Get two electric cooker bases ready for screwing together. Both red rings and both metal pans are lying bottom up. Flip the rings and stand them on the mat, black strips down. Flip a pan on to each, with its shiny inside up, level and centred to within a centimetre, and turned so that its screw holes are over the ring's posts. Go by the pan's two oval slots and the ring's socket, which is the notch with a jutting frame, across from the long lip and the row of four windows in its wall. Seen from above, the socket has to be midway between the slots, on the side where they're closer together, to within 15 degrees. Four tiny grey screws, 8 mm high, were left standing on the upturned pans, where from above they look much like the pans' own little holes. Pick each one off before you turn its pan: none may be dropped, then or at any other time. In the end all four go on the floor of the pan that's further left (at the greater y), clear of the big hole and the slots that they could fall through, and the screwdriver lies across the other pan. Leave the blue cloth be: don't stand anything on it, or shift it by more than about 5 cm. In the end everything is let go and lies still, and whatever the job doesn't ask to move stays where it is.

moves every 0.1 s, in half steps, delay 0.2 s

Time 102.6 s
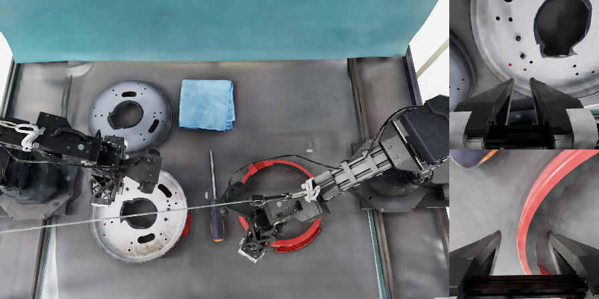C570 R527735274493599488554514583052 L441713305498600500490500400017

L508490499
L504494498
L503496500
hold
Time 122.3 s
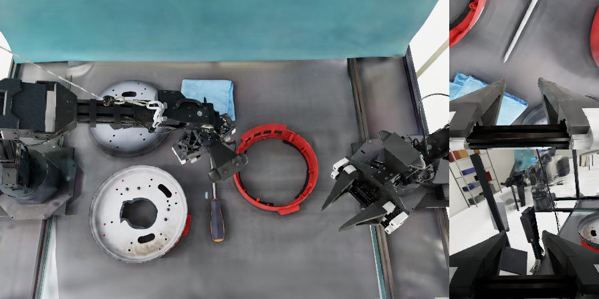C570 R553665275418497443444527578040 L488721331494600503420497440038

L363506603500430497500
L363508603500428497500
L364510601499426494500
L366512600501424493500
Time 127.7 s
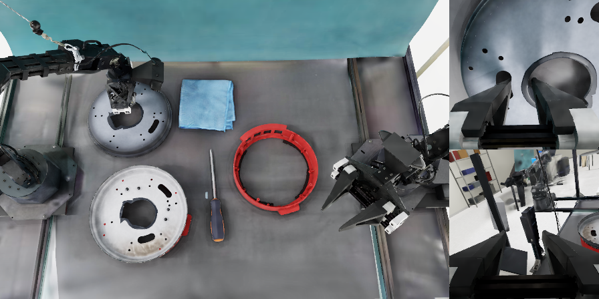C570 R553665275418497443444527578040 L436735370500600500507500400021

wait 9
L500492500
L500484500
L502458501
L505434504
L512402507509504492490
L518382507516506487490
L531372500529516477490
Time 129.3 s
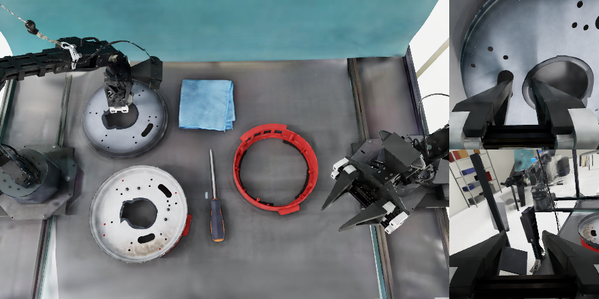C570 R553665275418497443444527578040 L435732369498600498507498400019

L543372491539524467490
L560372479550536458490
L564376469556542453490
R494504508505504504508 L570376461560546451490
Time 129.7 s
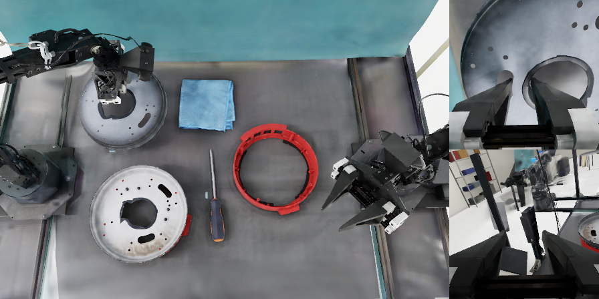C570 R553665275418497443444527578040 L438710369511598514499514401019

R486508517509508505508 L575376458560548448490
R461518545520522511505 L582378453560550448490
R442532569530532517500 L585382448560552448490
R422542597542542518500 L593390442559554450490
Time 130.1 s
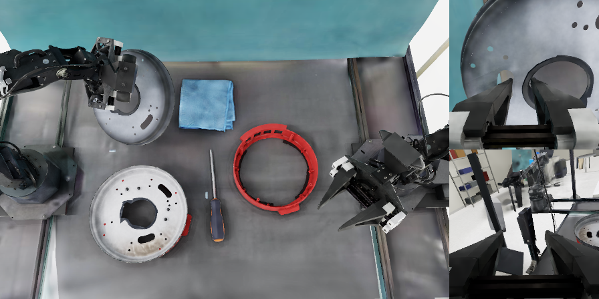C570 R552665276417497444445525580047 L448693363540584535484545412019

R411548611550546517500 L601396435559556450490
R406552620556546514500 L613410427560558451490
R405552621557544512500 L621424420559558452490
R408544614552538509500 L628446411558560454490
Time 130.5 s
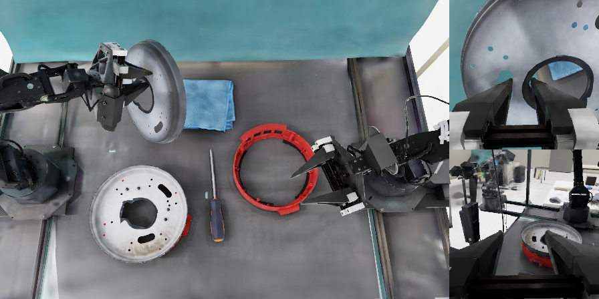C570 R537673292406499467467493594047 L464674353577550541477580445019

R412532606548534511500 L632468406555560457490
R421518582537526509500 L620482412544554461490
R425508561525518507500 L607490419536550465490
R430496533512510507500 L576488441524536473490
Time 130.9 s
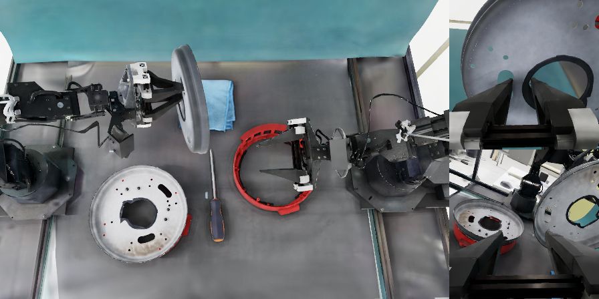C570 R521683312401503490489460591047 L485668339596517522486598484019

R428490516505506507500 L554478459516524477490
R438486507 L530472475507512485490
R445482502 L517468485502506488490
R462482500 L510468488500504490490
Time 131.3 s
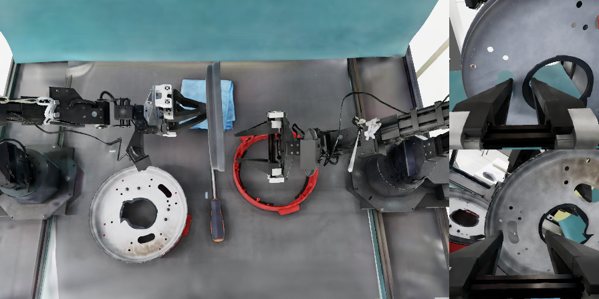C570 R509686317400503496495452587047 L497672331600505504495600499019

R473482499 L509470489500504490490
R487484497 L509470492499502492490
R493484497 L508470493499502492490
R497484495 L505474494501502493490
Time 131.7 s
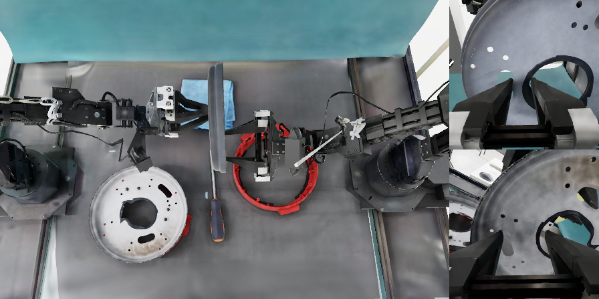C570 R503686318400503497496452587047 L498671330600504503496600500019

R498482496 L504484495
R498482496 L503490497
R498484496 L501494498
R498486496 L500496500
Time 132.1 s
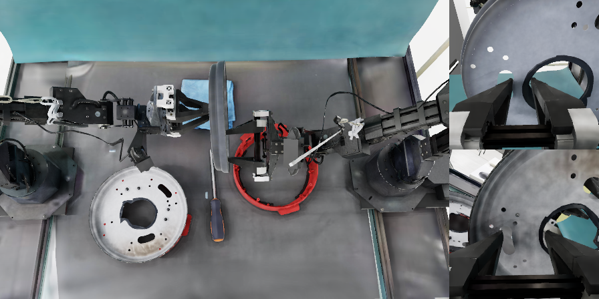C570 R503686318400503497496452587047 L498668330600501502499600500019

R500484497
R501490498
R502490501
R502494501
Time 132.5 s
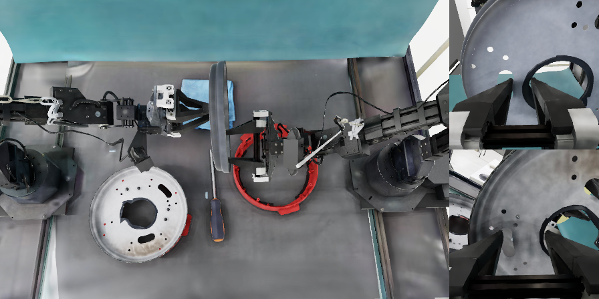C570 R502685317400502497496452588047 L499668329600500502500600500019

R500496500
hold
hold
hold
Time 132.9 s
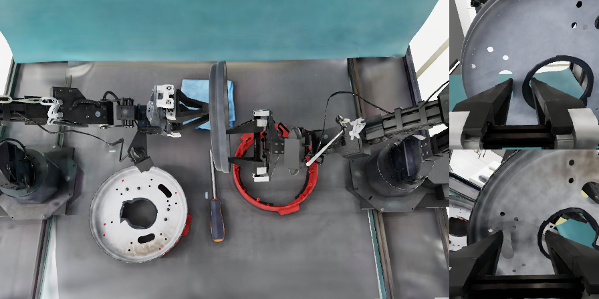C570 R503684317400501497497452587047 L499668329600500502500600500019

hold
R502504504503500497500
R504510508507500495500
R503520515513500490500
R501526524517502488500
R497524523514502489500
R493516515511502493500
R496516512505502494500
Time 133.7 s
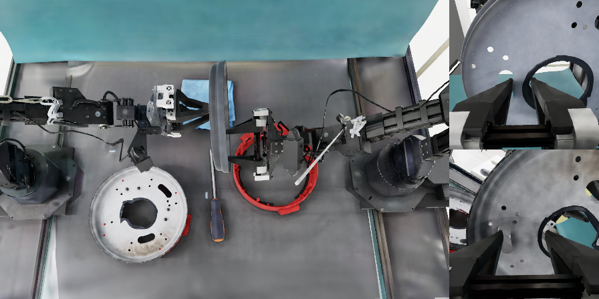C570 R503685318400505496494446584047 L499668329600500502500600500019

R497514510
R498516509
R498514509
R498514509
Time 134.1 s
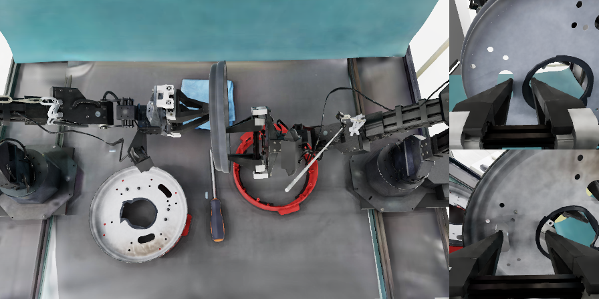C570 R502685319400506496493444582047 L499668329600500502500600500019

R498514509
R499510507
R499508504
hold
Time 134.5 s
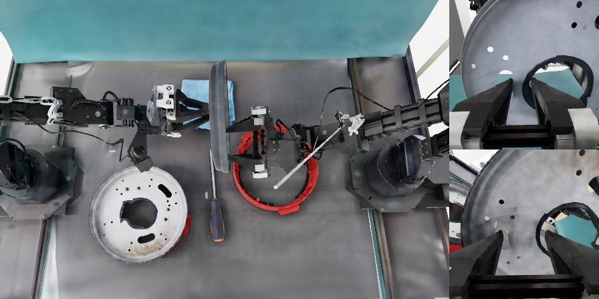C570 R502686320400507497493444582047 L499668329600500502500600500019

hold
hold
hold
hold
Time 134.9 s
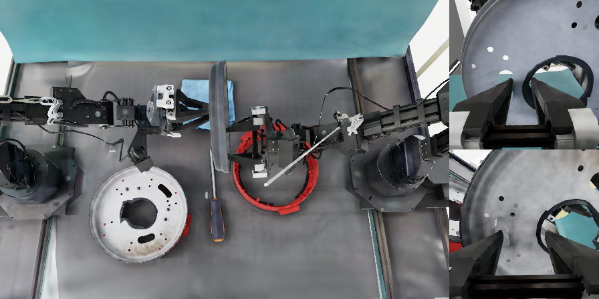C570 R502687320400508497493444582047 L499668329600500502500600500019

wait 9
R497500500502502501500
R493500502
R490498500
R487498500
R486498499
R486500499
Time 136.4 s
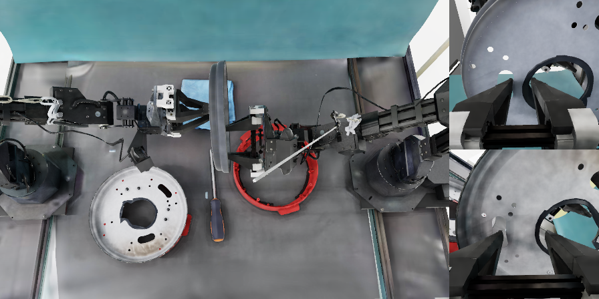C570 R501687321400508498494443582047 L499668329600500502500600500019

R488502498
R491498498
R493498497
R495498496
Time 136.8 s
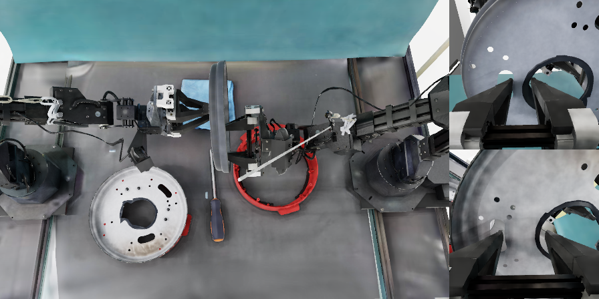C570 R499688321400508498494443582047 L499668329600500502500600500019

R498498496
R500500497
R498496496
R501498496
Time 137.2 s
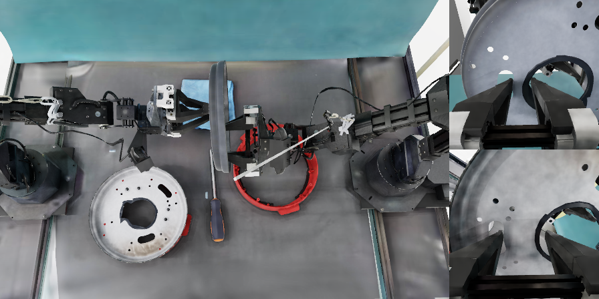C570 R498688321400508499494443582047 L499668329600500502500600500019

R501498496
R499498494
R499498494
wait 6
R500500500500500500460
R500500500500500500460
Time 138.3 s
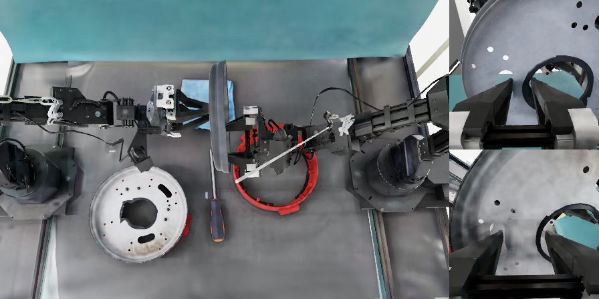C570 R498688321400507498494443582047 L499668329600500502500600500019

R502500501499500502463
R499498502499500502463
R502500501500500500463
hold
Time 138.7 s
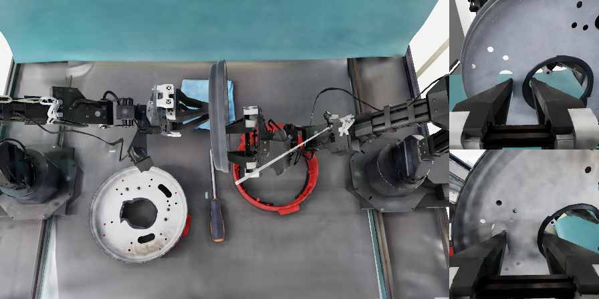C570 R498688321400508498494443582038 L499668330600500502500600500019

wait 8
L500502500500500500515
L500500500500500500515
L498500499500500500513
hold
hold
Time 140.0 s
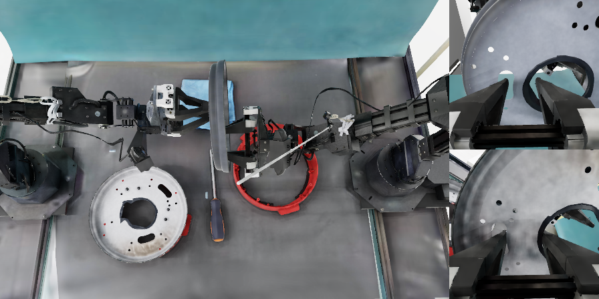C570 R498688321400507498494443582038 L499667330600500502500600500031

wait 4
L497502500
L494502498
R509500502 L488502498
R516502500 L483504499
R538510500508500486490 L470504499
R557520500514500476490 L460506499
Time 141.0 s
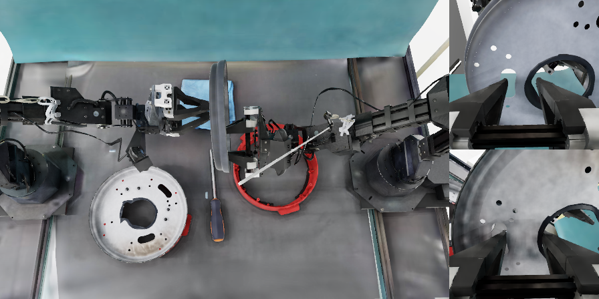C570 R498688320400507498494443582038 L498667329600499502501600500033

R578538496528498456490 L441512504
R592552494536496442490 L427514508497496503500
R604566492539488429490 L417520526497486503500
R609574485537484422490 L416526543497476503500
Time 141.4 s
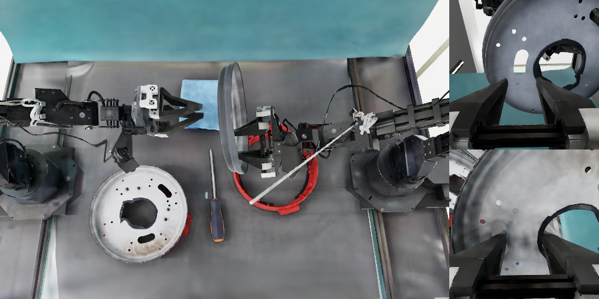C570 R509691321403525500484436575038 L490666329600499502501600501033

R607572491536480421490 L408536570497462503500
R607568491531474420490 L400540586497452503500
R600562488518474417490 L402544590495450503500
R590550488514474419490 L409544584493454505500
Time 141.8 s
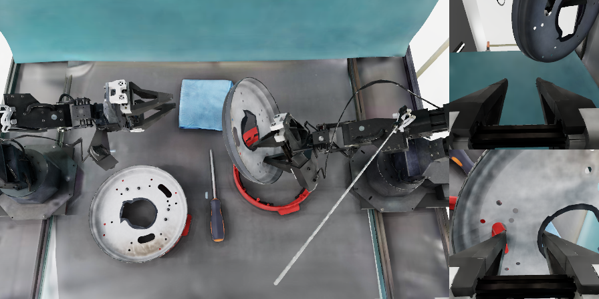C570 R527703320424565504447435554038 L475667336598497518502600503033

R580542487510472421490 L435538561492466504500
R577544488508472419490 L457532540493478505500
R566546492503474426490 L481528521493490505500
R556546491503478433490 L491524511496494505500
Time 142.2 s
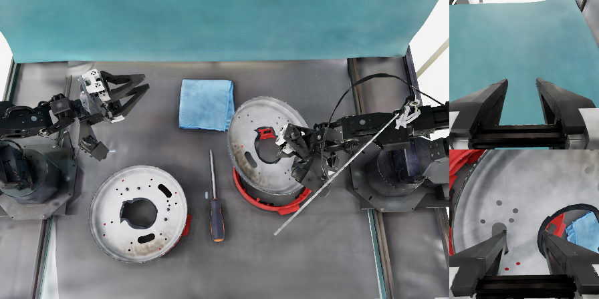C570 R542711319457590502417460539038 L461670348592497540502600502033

R533552494501486454490 L498522506498498506500
R519556495500490472490 L500522503498498506500
R505546497500494484490 L502518501
R503540497499496492490 L500520503
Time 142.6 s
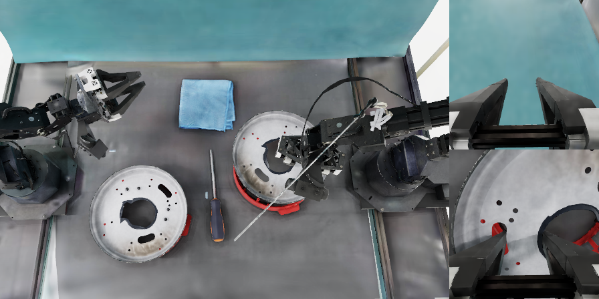C570 R552719319494600501404494528038 L459671350590497544502600501033

R507528498501498493490 L503518500
R510518498499498494490 L503512500
R511512496501498493490 L503508500
R511510496501498493490 L500502500
